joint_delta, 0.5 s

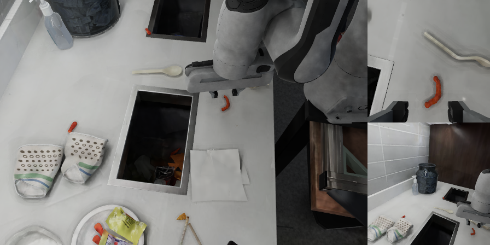R joints 12 8 0 -172 -13 181 142, 283 79 56, 1 1 -100, -95 -30 -1, 40. Camera 312 501 667, 8 -46 -88, -98 -18 0

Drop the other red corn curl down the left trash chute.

R544580450509511569482503
